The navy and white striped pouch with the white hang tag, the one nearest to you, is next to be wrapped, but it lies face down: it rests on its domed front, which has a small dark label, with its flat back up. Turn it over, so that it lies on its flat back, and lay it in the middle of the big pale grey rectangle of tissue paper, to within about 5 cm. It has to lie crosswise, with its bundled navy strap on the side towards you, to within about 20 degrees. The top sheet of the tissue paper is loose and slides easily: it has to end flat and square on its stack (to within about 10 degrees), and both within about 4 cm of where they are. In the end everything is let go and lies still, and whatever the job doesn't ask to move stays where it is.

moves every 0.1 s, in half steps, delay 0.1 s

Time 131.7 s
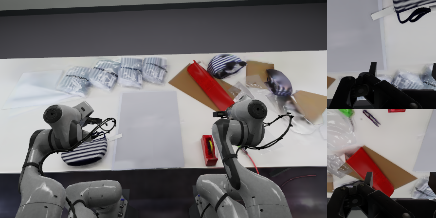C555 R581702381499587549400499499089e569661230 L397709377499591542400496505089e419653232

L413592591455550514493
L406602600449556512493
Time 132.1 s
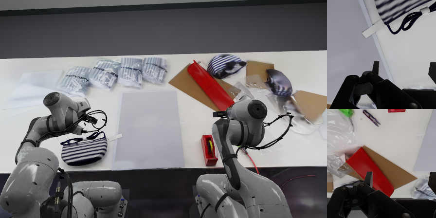C555 R581702381499587549400499499089e569661230 L386723386502597523405495530081e412639256

L392624601430574503491
L396628600427580496495
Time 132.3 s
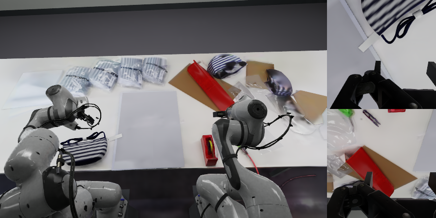C555 R581702381499587549400499499089e569661230 L379733391503600508411499546076e410634275

L403626598425582488491
L411628593424584480495
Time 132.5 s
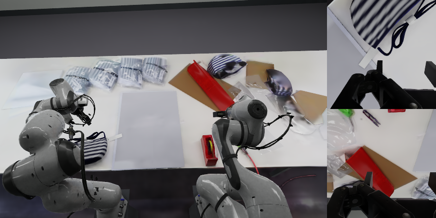C555 R581702381499587549400499499089e569661230 L372742395504599490422509562071e410635297

L424620582428582474495
L433612571429576465500
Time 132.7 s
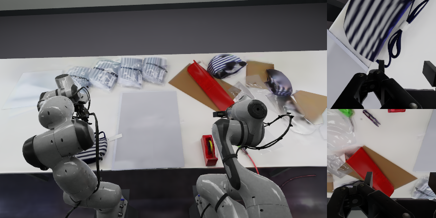C555 R581702381499587549400499499089e569661230 L366751400504596471436525573066e411641319

L448594558437566463500
L458578549443558460500
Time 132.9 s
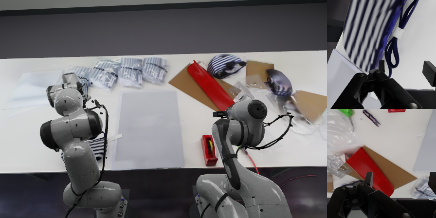C555 R581702381499587549400499499089e569661230 L361760403504588453453543577065e410652337

L469560541453546460500
L474544532459540463500
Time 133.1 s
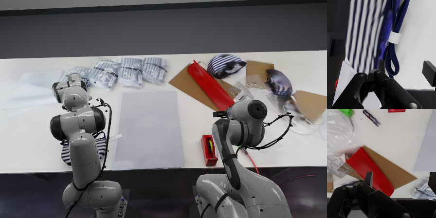C555 R581702381499587549400499499089e569661230 L359766405505580440469558575065e407664349

L478530526467532468500
L480520522472528474500
